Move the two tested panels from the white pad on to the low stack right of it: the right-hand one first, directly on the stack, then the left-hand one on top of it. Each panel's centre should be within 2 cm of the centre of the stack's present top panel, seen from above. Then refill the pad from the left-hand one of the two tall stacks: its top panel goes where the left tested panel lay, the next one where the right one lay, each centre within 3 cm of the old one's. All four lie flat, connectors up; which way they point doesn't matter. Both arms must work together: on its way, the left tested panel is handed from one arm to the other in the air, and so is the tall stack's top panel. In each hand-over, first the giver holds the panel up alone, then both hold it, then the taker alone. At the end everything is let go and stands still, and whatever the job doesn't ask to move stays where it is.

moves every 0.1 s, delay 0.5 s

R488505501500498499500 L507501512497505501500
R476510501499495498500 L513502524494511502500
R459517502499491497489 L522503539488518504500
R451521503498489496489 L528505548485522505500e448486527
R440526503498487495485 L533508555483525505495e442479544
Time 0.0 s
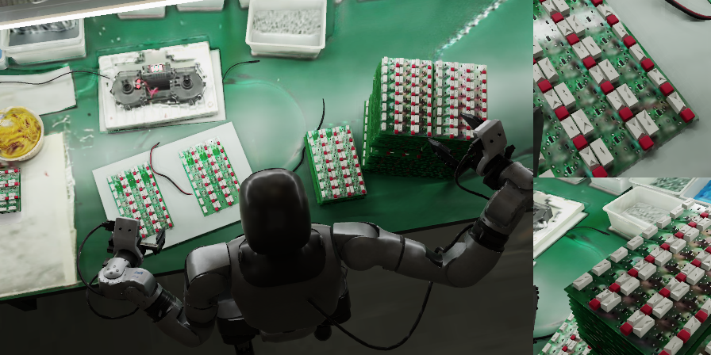C570 R583787378437526573577505564080e587798314 L432855348521556580598488483080e459843290

R434529503497486494490 L538511557481527503495
R432534500497485493486 L538513558479527503495
R433537499497484493491 L535515555478527505500
R437542496497482492493 L531517549478525505500
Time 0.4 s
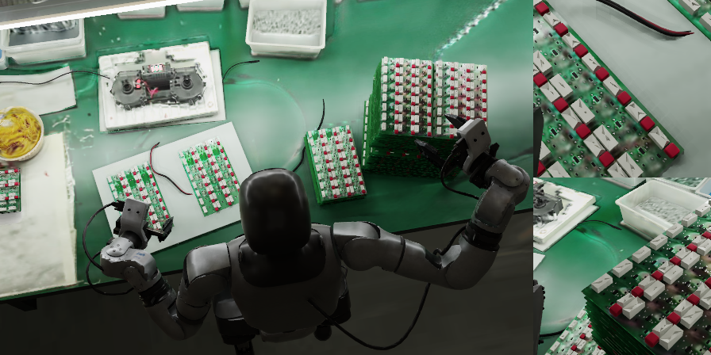C570 R572792379433528569572503569070e587801314 L439854360532565569593491465080e450840299

R440545495497481492500 L527518544479524506500
R445550492497479491500 L518515533484518506500e517468557
R449554490498478491500 L510511525488514506500e518471543
R453558488498478490500 L503506512493507502500
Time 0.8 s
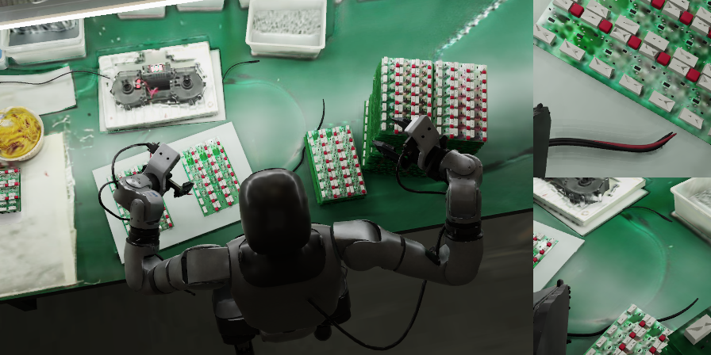C570 R550802382425536556560499580053e587805318 L453855383547578541576488436074e437831322

R454560487497478490500e493489542 L500501507498502501500
R455562485496477490500e487505549 L498497503
R458565485495478490500 L500494505
R459569483494478488500 L500493505
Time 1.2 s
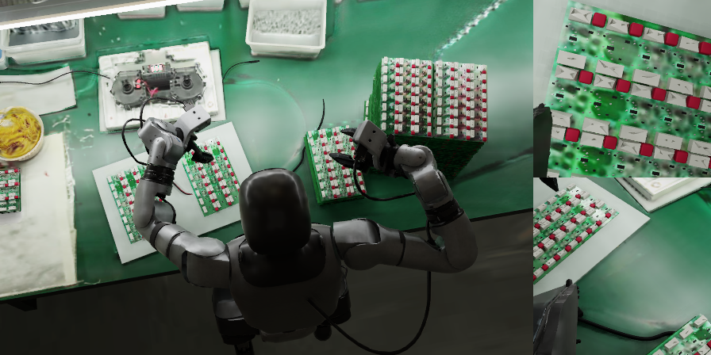C570 R529819380418546535538497593050e587805327 L463859396548587512559479422074e441822344

R462572482494478484500 L500492506e497490502
R468562485496481485500 L500492506e496489502
R473553489498483487500 L500492505
R481539493500487490500 L500493505
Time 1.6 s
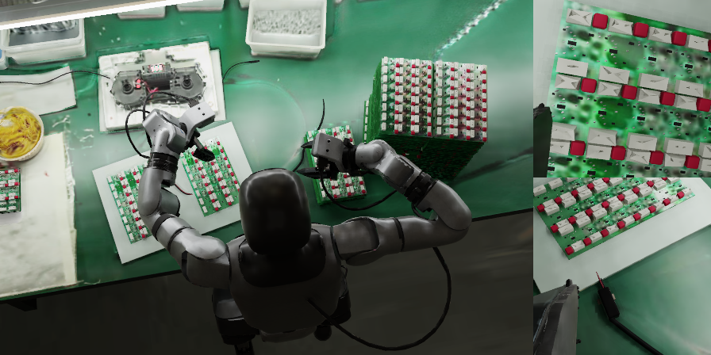C570 R511836379416553511510494599050e583807342 L463861396547588508557476422074e442819348

R485529496501489493500 L499492507
R492514499501493497500 L499491507
R495504500502496499500 L499491507
R497497501 L500491507
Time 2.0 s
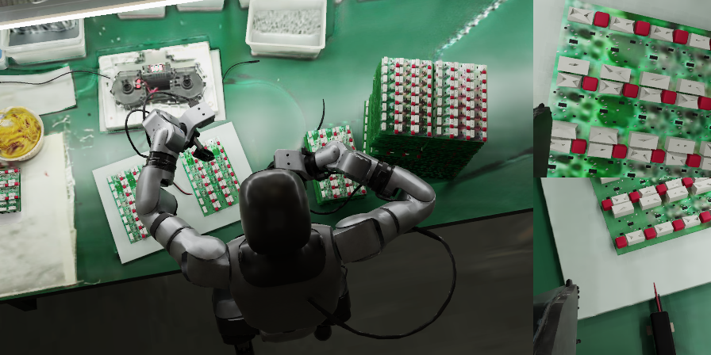C570 R497858373425565488485502599050e571820354 L463861396547588508557476422074e442817348

R495494501502498501500 L500491507
R495494501502498502500 L499491507
R495494501502498502500 L500491507
R495494501502498502500 L499491507
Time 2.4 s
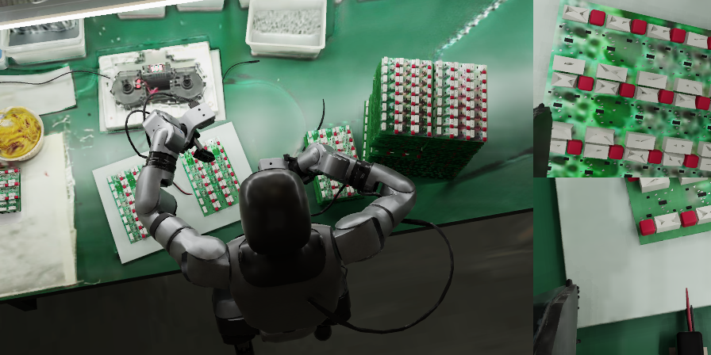C570 R495866372431569481477505597050e565824358 L463862396547588507557476422074e442817348

R496494500 L499491507
R496494500 L500491507
R495494500 L499491507
R496494500 L499491507
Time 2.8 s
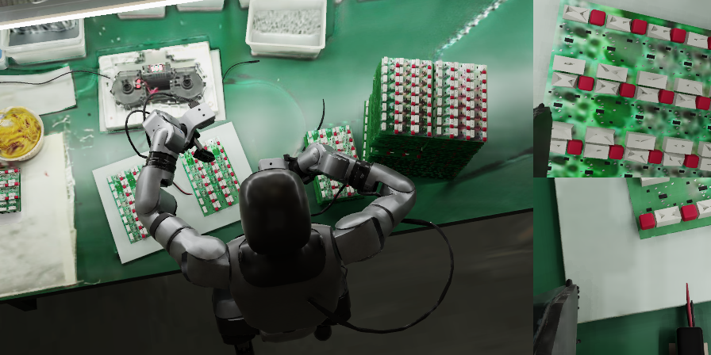C570 R495866372431569481477504597050e565824358 L463862396547588508557476422074e442817348

R496494500 L499491507
R496494500 L499491507
R486507504502492500500 L509502516508498493500
R477519508503486498500 L517514524512495487500
R481526509503488497500 L519524524512495486500
R494527508503493497500 L514526521510495489500
R499520504502497499500 L508521514506497494500
R498513502 L503517508503498497500
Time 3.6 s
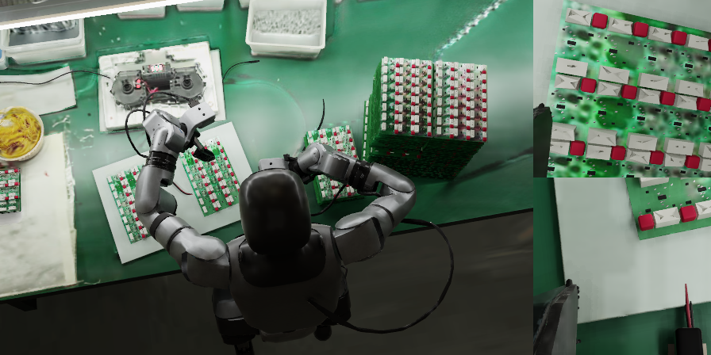C570 R493866373431569479475504597050e562824359 L463861397549587509557477421074e443819348

R498508501 L500509504
R500507501 L500502503
R499506500 L503502495501501500500
R499506500 L505502488502501500500
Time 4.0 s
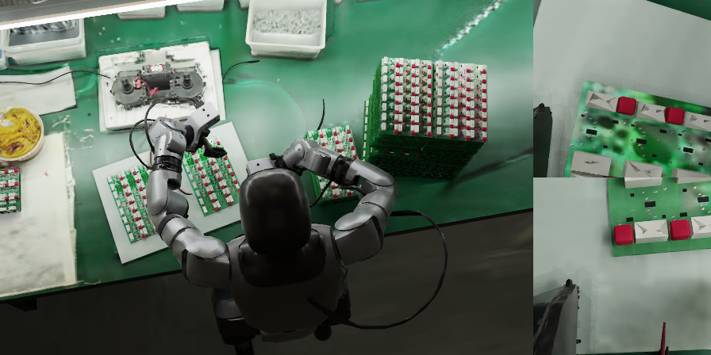C570 R488875375435570472464503593050e555827361 L470872404560577521558476422074e448823349

R499506500 L508502478502500498500
R499506500 L511501470501500496500
R499506500 L513501466500501495500
R499506500 L515501464500501494500
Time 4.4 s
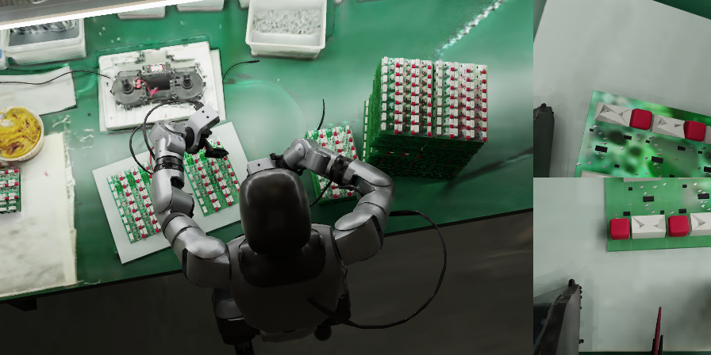C570 R488875375434570472462502593049e554827361 L470873404561576523558477422072e448825348

R499506500 L515501463500501494500
R499506500 L515501462500501494500
R499506500 L514501462500502494500
R499506500 L513501462500501494500
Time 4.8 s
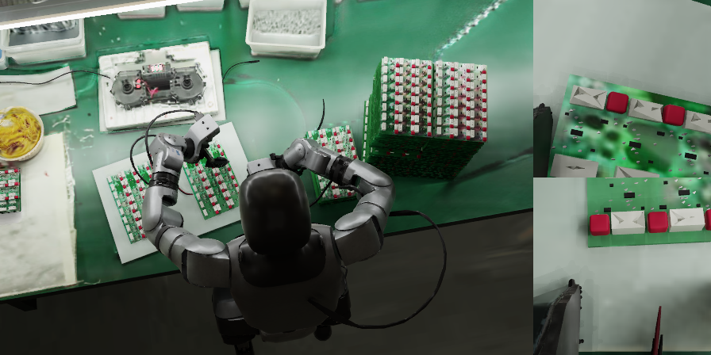C570 R488875375434570472462502593049e554827361 L471873397562573528558480421073e442829339

R499506500 L513501462500501494500
R499506500 L512501462500501494500e502507463
R499505500 L512501462500501494500e504506463
R499505500 L511500463501501495500
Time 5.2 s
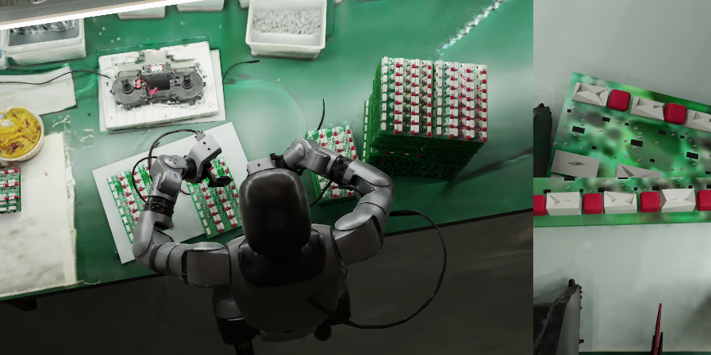C570 R488875375434570472462502593049e554827361 L474873384567568530557480420074e438833325

R499506500 L510501464501501496500
R500506500 L509501465501501496500
R499506500 L507501472500501497500
R499505500 L506501477500501498500
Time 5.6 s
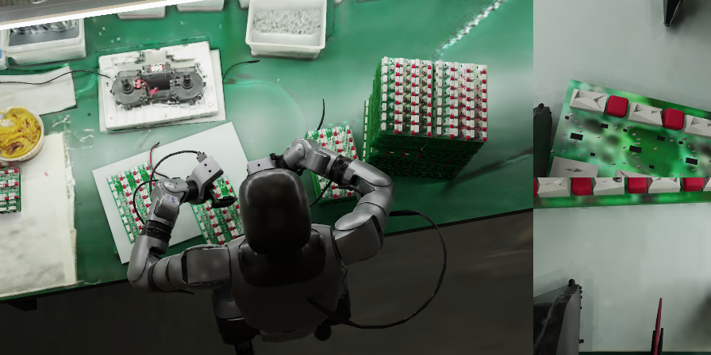C570 R488875375434570472462502593049e554827361 L477873373571563532555478420074e437835314

R500506500 L504501485
R499506500 L503501491
R501496501 L501492496500500497495
R503486502 L501482497501499495495
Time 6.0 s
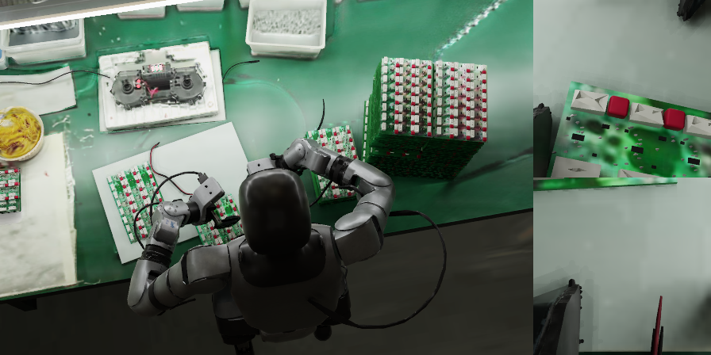C570 R488875375434570472462502593049e554827361 L479873362574559534555478419074e438835303

R506471502503500499500 L500473493501494489495
R507458504506498502500 L499469489499489486500
R504452501515494506500 L498474481495481481500
R505455500521491508500 L497479476492475479500
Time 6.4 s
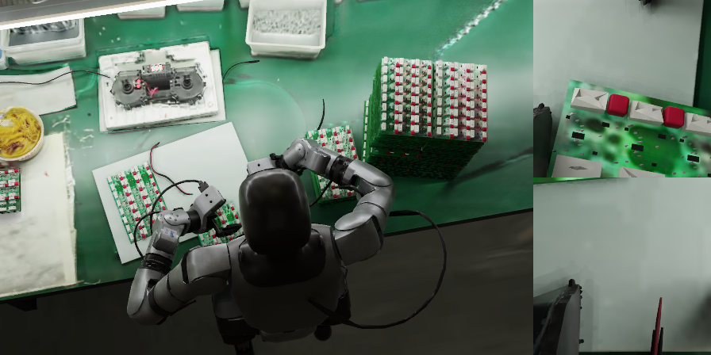C570 R489875375435571473463502593049e556826362 L479871360575557534554478419070e438833298

R507459500530489511500e527487490 L495484470489471478500
R507462499535488512500e529489485 L494486468488470478500
R507462500539487513500 L494488468488470478500e545478458
R507460502541486513500 L494489468488470478500e547475465
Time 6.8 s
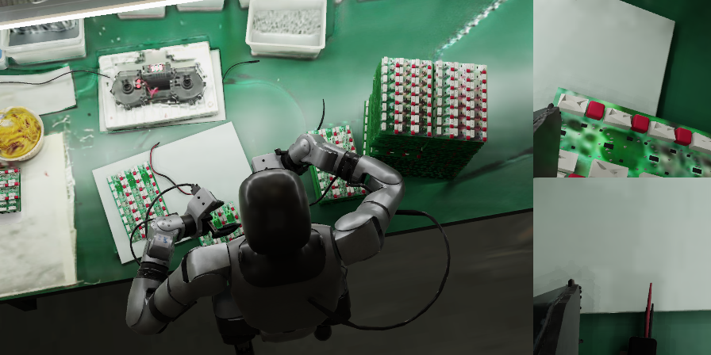C570 R493865376436573477463496593049e561822361 L479864356577547542560467427067e441830291

R507461500541486514500 L495492466488471477500
R507461499540485514500 L495495463487471477500
R506463498538486513500 L495499464487470476493
R506464498536486512500 L494502463486469476493
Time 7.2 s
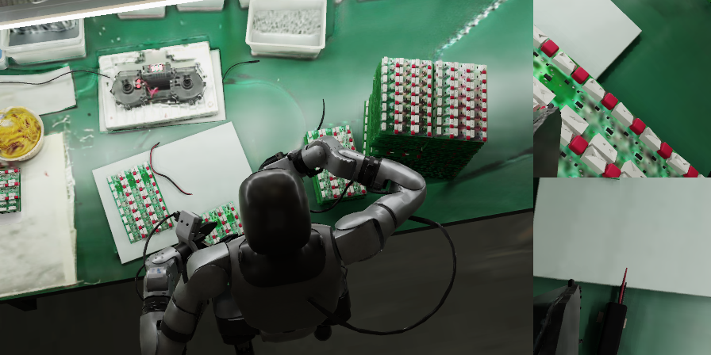C570 R498854376431572497455460580049e571816357 L476860345568536564569440461067e452824275

R504471498529489509500 L495503462486469476492
R503477498523491507500e508490487 L495504461485469475495
R500485498513495505500e504498492 L496504462486470476494
R499491500507497503500 L496505463486471477500
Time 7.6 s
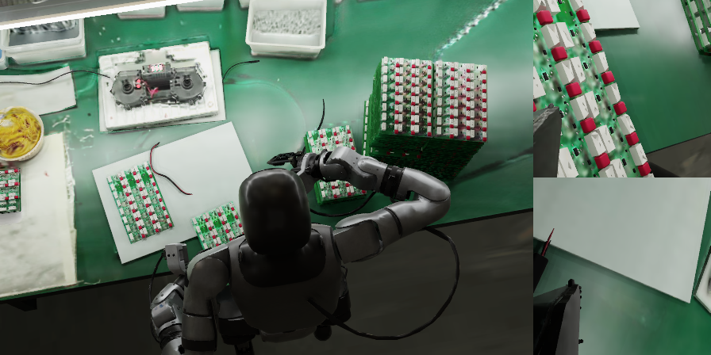C570 R503842377422560517453425546049e580809349 L472858333550533580558419497064e467815266

R498493501504498502500 L497504470489477481500
R499497500 L498503475491482485500
R499498502 L500502483493489491500
R499498501 L501501488495494495500
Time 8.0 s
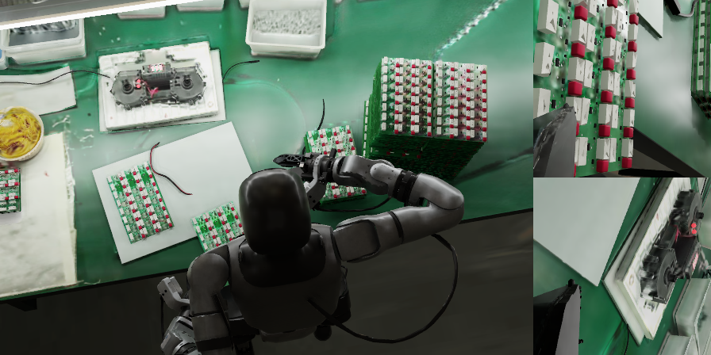C570 R505835376416548524456412518049e584803344 L468861320525537589526409531054e477807263

R499498501 L502500492497497498500
L502500493497498498500
L502499493497498498500
L502499493497498498500
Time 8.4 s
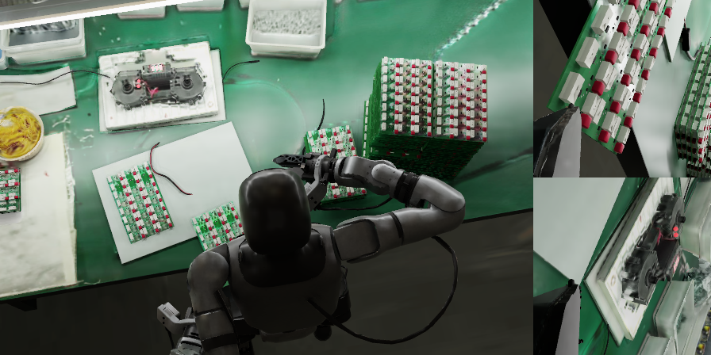C570 R505834376415546524456411516049e584804344 L467862314515541590506409541053e480803263

L502500493497499499500
L503500493497499499500
L503500493497499499500
L503500493497499499500
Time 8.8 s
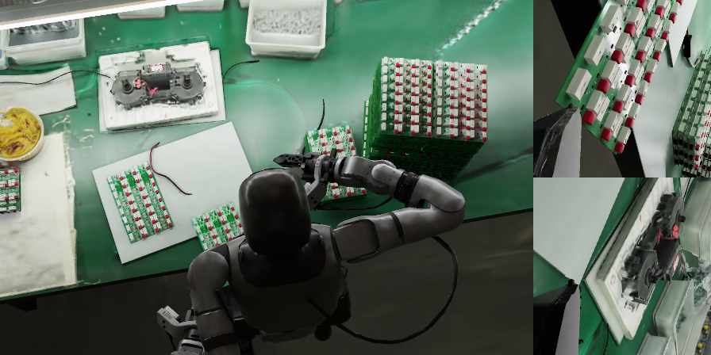C570 R505834376415546524456411516049e584804344 L467862314514541590505409541053e480803263

L503500493497499499500
L503500493497499499500
L502500495
L501500497
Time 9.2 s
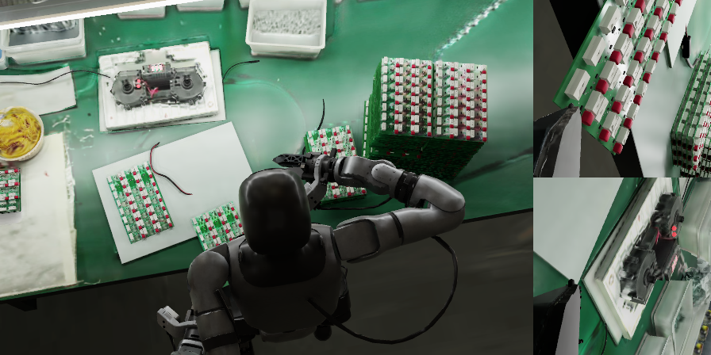C570 R504834376415546524456411515049e584804344 L467862314514541590505409541053e480803263

L501500498
hold
hold
hold
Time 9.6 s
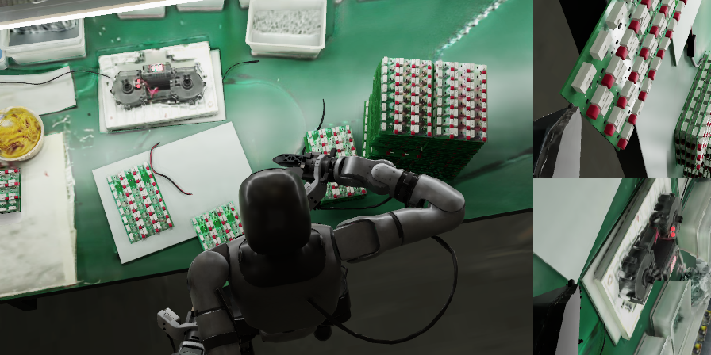C570 R504834376415546524457411515049e584804344 L467862313514543589504410543053e481802263

hold
hold
hold
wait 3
L502508499506501499500
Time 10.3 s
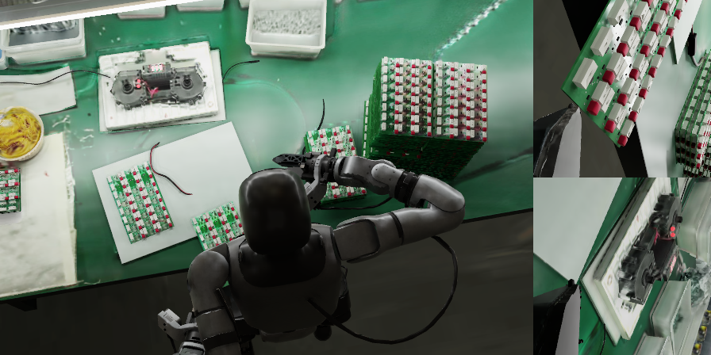C570 R504834376415546524457411515049e584804344 L467862313514543589504410543053e480803263

L504516499512503497500
L507528497518506496500
L510534493522507496500
L510532491519506496500
L510526489514505497500
L508513499506503498500
L508505510
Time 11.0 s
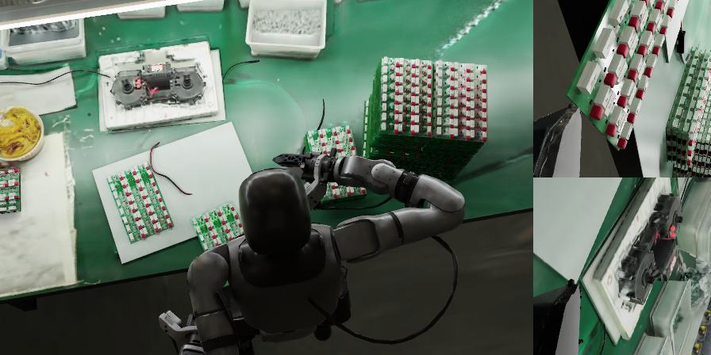C570 R504834376415546524457411515049e584804344 L468866313517530594502405530053e478811265

L507499522500501500495
L507499530500501499495
L506498529
L506497526
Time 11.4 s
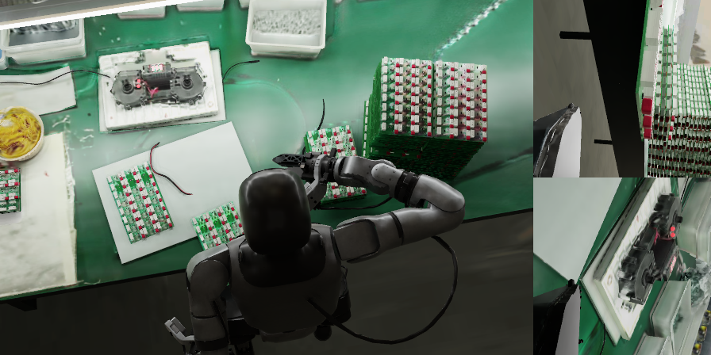C570 R504834376415546524457411515049e584804344 L471876312523510597499400510053e474825270

L504498517501500500460
L502498509501500500460
L500499505501500500468e495500499
L500499504502500500487e494500499
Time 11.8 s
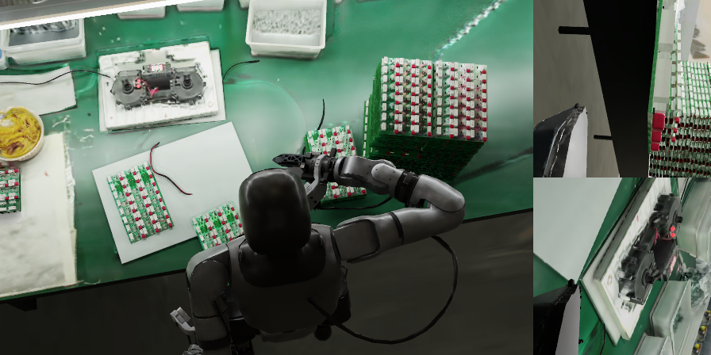C570 R504834376415546524457411515049e584804344 L474875321524510597499401511048e475826270

L500502503500501500492
L501503502499500500492
L500503501498500500492
L500492502
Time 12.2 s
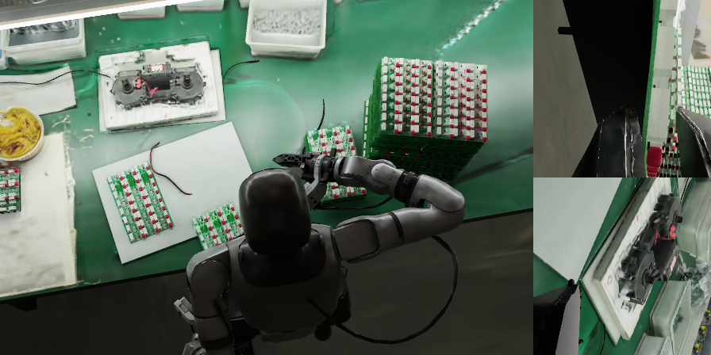C570 R504834376415546524457411515049e584804344 L474874323524508597499400508010e476826271

L500482502
L495467509499501500493
L489458516
L488454532503503499494
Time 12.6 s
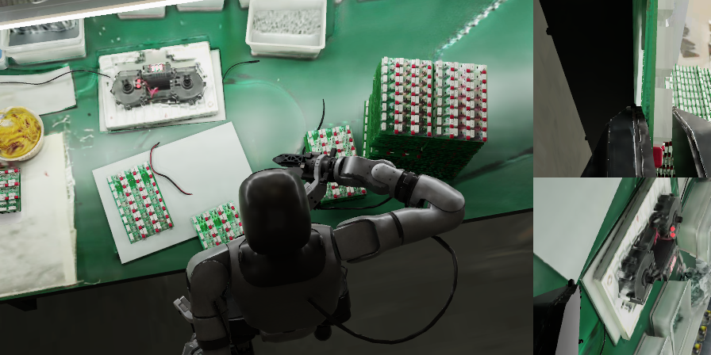C570 R504834376415546524457411515049e584804344 L474873324524507597499400508009e475824269

L489453545506503498494
L498462557507504498494
L506468565507505498494e496530513
R506500498500499500500 L516473570507506498494e498543522
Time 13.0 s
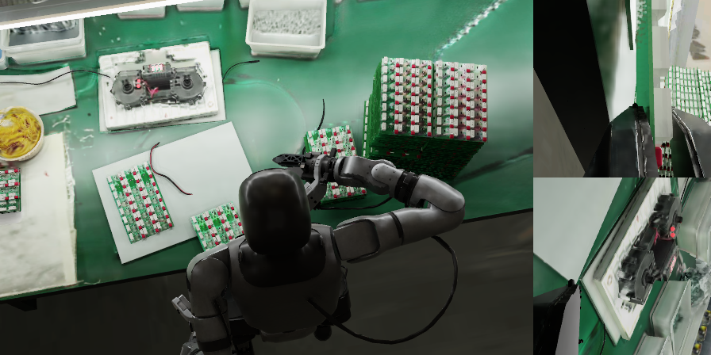C570 R504834376415546524457411515049e584804344 L472864326525513596500401513008e475820267

R511500497500497500500 L521475570507507497494
R514500496500496499500 L523478565506507497494
R513499496500496500500 L523480561505507497494
R508499497e502495495 L519484547504505497494
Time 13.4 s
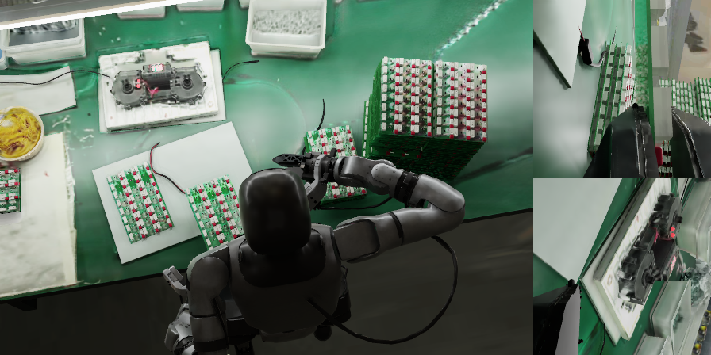C570 R504834376414546524457411515049e584802343 L472853345529507595500400508008e473824270

R503499499e501501497 L515486536504504497494
L510491519502503498494
L507491509503502499494
L505491503503501499494
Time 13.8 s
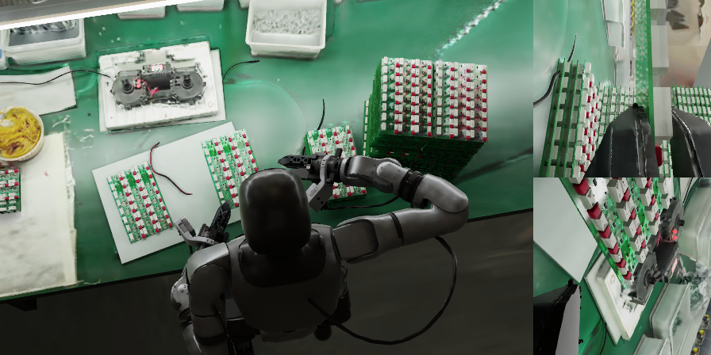C570 R508834375414547521455412512049e585800342 L479848366536502593499400503008e471836279

L504490503504501499494
L504490503504502499494
L504489503504502499494
L504489504504502499494
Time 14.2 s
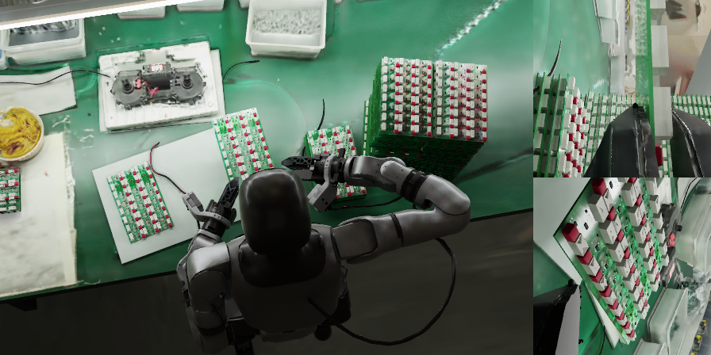C570 R509833375414546520455411511049e585799341 L481848373537503593498400504008e471842286

L504488504504502499494
L505489504504502499494
L505489503504502499494
L504489503505501500494
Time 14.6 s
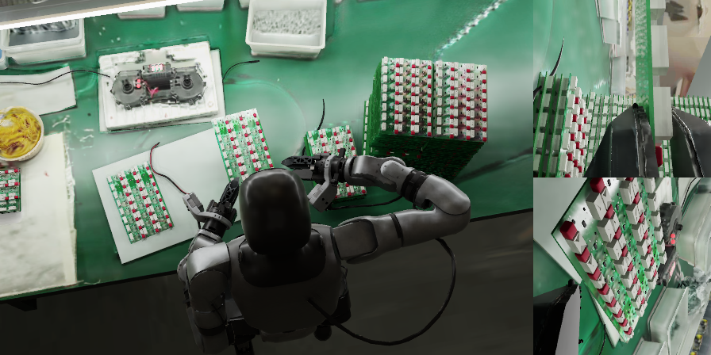C570 R509833375414546521455411512049e585799341 L481848373537503593497400504008e471842286

L504489503505501500494
L504489503504502500494
L505489503504502499494
L504488503504502499494
L504488504505502499494
L504488504505502499494
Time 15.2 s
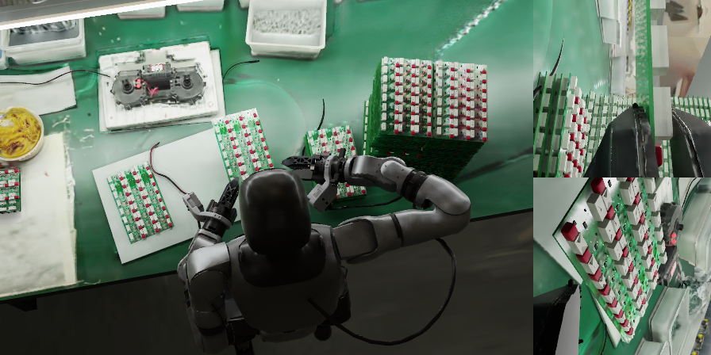C570 R509834375414546521455411512049e585799341 L481848373537503593498400504008e471842286

L505488504505502499494
L505488503504502499494
L504488503504501499494
R499510504501500508500 L504488503504501499494
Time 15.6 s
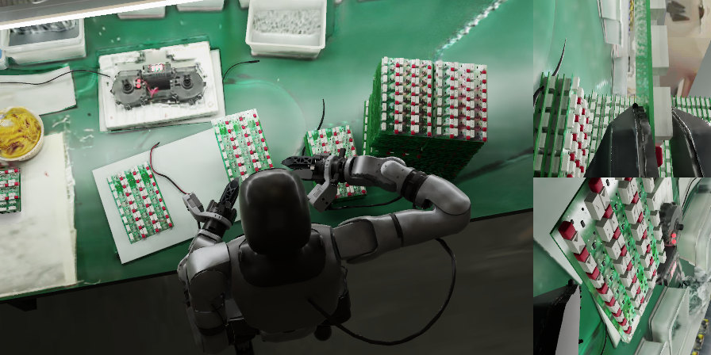C570 R509834375414546521455411512049e585799341 L481848373537503593498400505008e471842286

R499519508503499516500 L504488503505502499494
R500532513505499524507 L505488503505502499494
R501539515506498527507 L505488503505502499494
R501539512505497523506 L504488504504502499494
R502534508505497518500 L504489503504502500494
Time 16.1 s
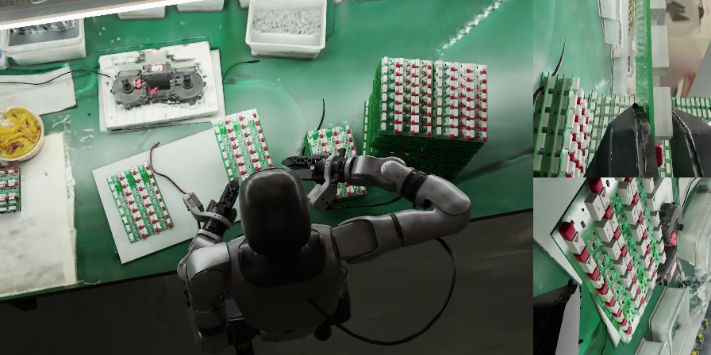C570 R508834376411540521462408512049e584805341 L481848373537504593498400505008e471842286

R495521504503498509500 L504489504504502499494
R486510502501498503500 L504488503505502499494
R477500501501498500492 L504488503505502499494
R471498503501499499492 L504488503504501499494
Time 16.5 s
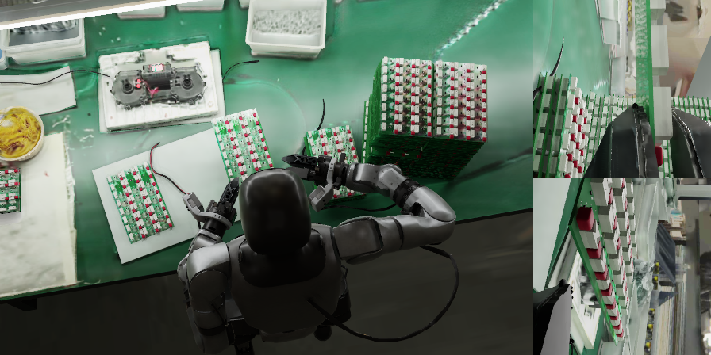C570 R508844381403509523492400505056e580818341 L481848373537503593498400504008e471842286

R472496503500499500492 L505489503504501499494
R474495503 L505489503504502500494
R484497501500499500460 L504488503505502500494
R493498500500500500460 L504488503505502500494
